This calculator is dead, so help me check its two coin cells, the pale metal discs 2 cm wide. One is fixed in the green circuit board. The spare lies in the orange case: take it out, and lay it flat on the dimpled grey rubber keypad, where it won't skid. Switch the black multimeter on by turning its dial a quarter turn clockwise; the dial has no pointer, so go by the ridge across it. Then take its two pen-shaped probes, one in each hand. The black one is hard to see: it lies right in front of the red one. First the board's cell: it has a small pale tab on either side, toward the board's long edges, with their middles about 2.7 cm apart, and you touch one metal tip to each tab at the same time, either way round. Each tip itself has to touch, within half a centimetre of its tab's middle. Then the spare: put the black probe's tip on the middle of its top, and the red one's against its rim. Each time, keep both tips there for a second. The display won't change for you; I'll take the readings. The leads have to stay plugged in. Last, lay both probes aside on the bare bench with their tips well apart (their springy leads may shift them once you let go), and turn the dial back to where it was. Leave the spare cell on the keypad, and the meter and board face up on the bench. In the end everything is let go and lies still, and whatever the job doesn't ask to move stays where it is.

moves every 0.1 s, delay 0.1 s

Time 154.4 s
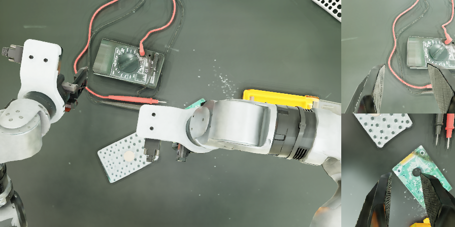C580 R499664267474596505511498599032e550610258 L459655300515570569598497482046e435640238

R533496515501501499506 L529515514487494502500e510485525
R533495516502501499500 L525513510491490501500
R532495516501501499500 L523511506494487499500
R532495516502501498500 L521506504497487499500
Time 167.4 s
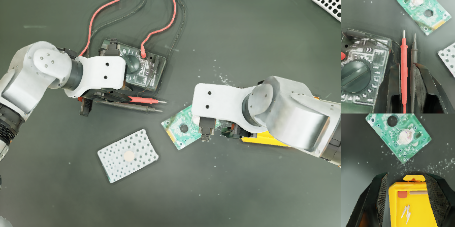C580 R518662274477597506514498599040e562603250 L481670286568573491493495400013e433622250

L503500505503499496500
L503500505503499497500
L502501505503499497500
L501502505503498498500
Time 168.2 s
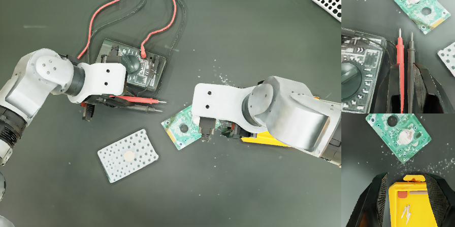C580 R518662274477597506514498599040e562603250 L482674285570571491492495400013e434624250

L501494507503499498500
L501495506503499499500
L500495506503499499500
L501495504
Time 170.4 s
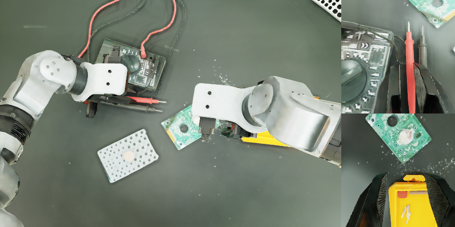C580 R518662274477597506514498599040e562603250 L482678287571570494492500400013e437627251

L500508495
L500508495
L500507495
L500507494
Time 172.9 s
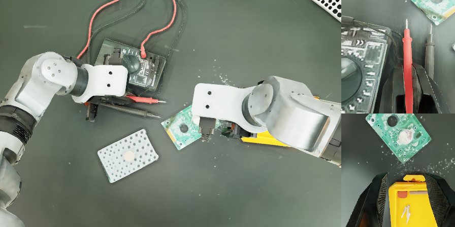C580 R518662274477597506514498599040e561603251 L481678286570571492491497400007e437627251

R471502503499501497500 L496466502
R464502504499502496500 L493471501502499500494
R465501504499503496500 L483476500502499502494
R465501505499504496500 L472479498502498506494
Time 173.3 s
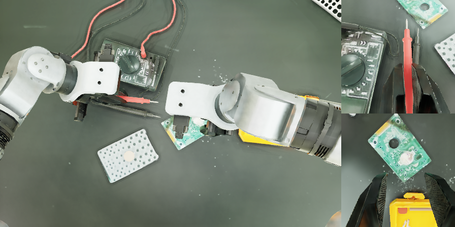C580 R508662275480598505513498599040e552605256 L478671285567574492492496400007e431621249

R464501505499504496500 L466482497502497507494
R465502505499504495500 L464484496503497508494
R465502505499503495500 L463487495503498508494
R465502505499503496500 L460489495503498509494
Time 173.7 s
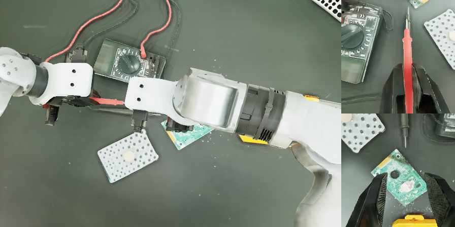C580 R494663277485599504515498599040e538607261 L465667283560580494496496400007e425616244

R479501505499503497500 L474491498502500506494
R482503506500503496500 L473492497502499507494
R480504507500502495500 L468492497502499508494
R474505506500501495500 L462490497503498509494
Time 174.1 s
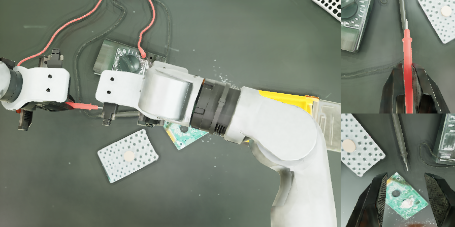C580 R484663278488599503517499598040e526607262 L454665281553585495498496400007e422613241

R484504508501502496500 L473492498503499506494
R494506508502503497500 L476493499503498506494
R500508506502502498500 L478493499502498505494
R499509504 L478494499502498505494
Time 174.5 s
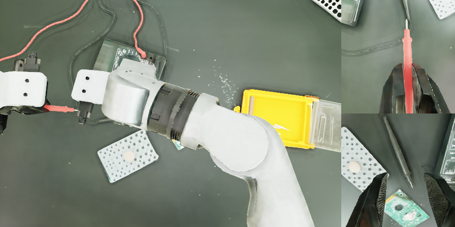C580 R477665279491600503519499598040e515607260 L445664279546589497499497400007e420610238

R501509503 L481494499502498504494
R501508502 L483495500502499504494
R502507502 L486496500501499503494
R501506502 L488496500502499503494
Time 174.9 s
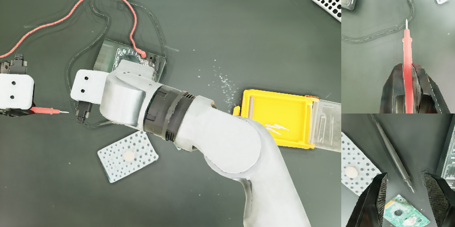C580 R476667280490599503519499598040e514608259 L440663279541591498501497400007e420609236

R501505502 L489495500502499502494
R502505502 L489495500
R502506502 L491496501502499502494
R502506501 L490496501502498502494
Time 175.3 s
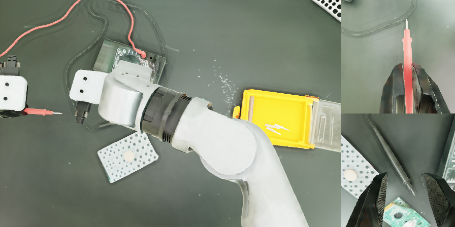C580 R476668280490599503519498598040e513609259 L437663278540592498501498400007e419608236

R502505501 L492496501
R503503501 L495497501
R503503502 L496497502
R503503501 L496496502
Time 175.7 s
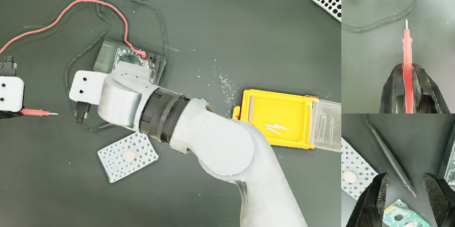C580 R475668280490599503519499598040e512609259 L435663278539592499501498400007e419608235

R503503502 L496496502
R502502501 L497496502
R502501501 L498497502
L499497502
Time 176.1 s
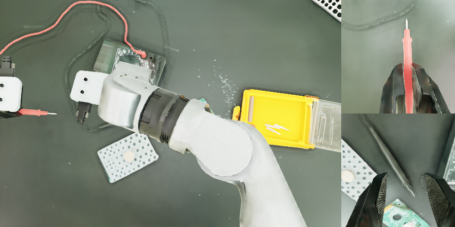C580 R476669280492600504519498598040e512610258 L435662278538592499502498400007e419608235

L500498501
hold
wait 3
R500501499500493497500
R500503497500485494500
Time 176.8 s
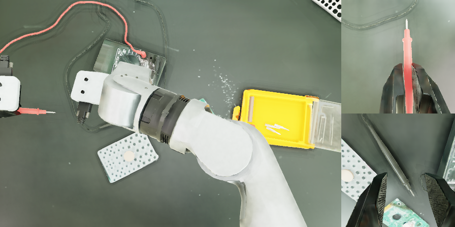C580 R476669280492600504518498598040e512610258 L434662278538592500502499400007e419608235

R500503497501480492500
R500503498502479492500
R501503499502479492500
R500503499502479492500
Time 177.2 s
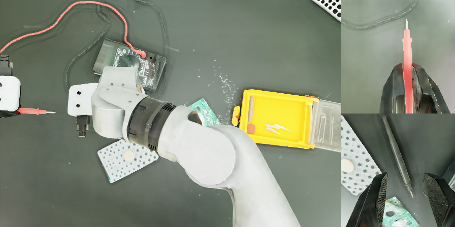C580 R476671278500600502496498600040e508609257 L435662278538592500503499400007e419608235

R500503500501479492483
R500503500501479492483
R501505502502486495490
R501507503502493497500
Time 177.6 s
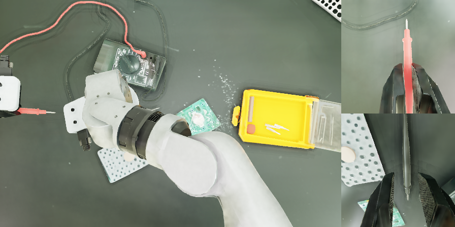C580 R476673277508600503471499596024e505610255 L435662278538592500503499400007e419608235

R501508502501497499500
R500507502
R501506502
R501506502
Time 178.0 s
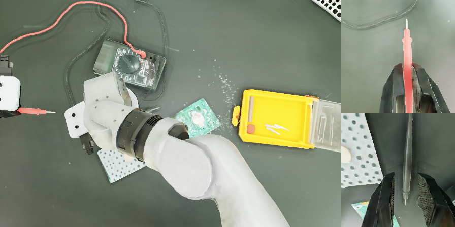C580 R476675277509600504466499594024e505612254 L435662278538592500503499400007e419608235

R500507502
R500505502
R500502502
R501502501
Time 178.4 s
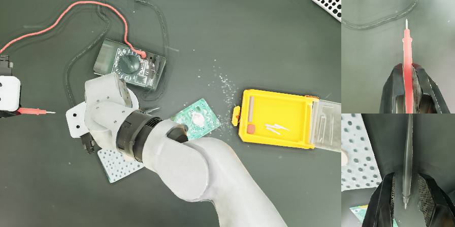C580 R476677277509600503467500594023e504613253 L435662278538592500503499400007e419608235

R501502501
R501502501
R501502500
R501502501
R501502500
R501502500
R501502500501500499478
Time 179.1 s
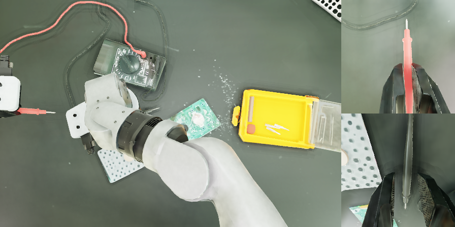C580 R477677277509600504466500594023e504613254 L435662278538592500503499400007e419608235

R501502500501500499478
R501502500501500500490
R500502502501500500494
R500502502501500500494
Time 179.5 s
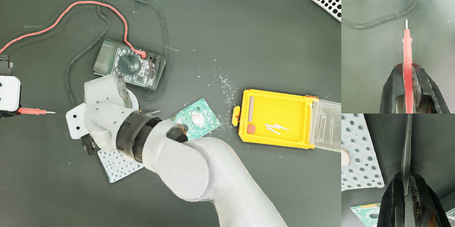C580 R477677276510599503466500594007e504613254 L435662278538592500503499400007e419608235

R500502502501501500494
R500502501
R501502501
R501502501
R500502501
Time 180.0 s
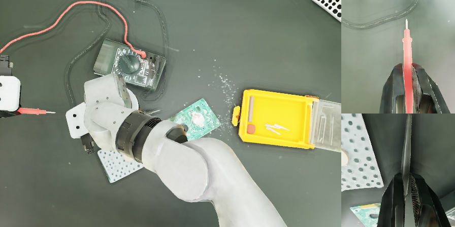C580 R477677276510599504466500594007e504613253 L435662278538592500503499400007e419608235

R500502501
R501502501
R501502500
R501502500
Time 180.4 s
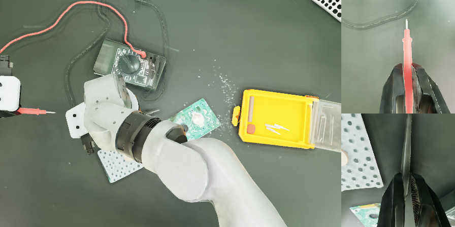C580 R476677277510599504466499594007e504613253 L435662278538592500503499400007e419608235

R501502500
R500502500
R500502500
R501487500
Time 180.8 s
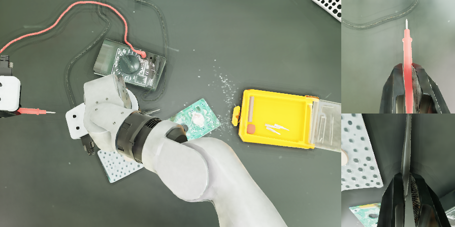C580 R476677277510599504466499594007e504612254 L435662278538592500503499400007e419608235

R501473500
R503468497498503503494
R505474495497505506495
R505482497496510512495
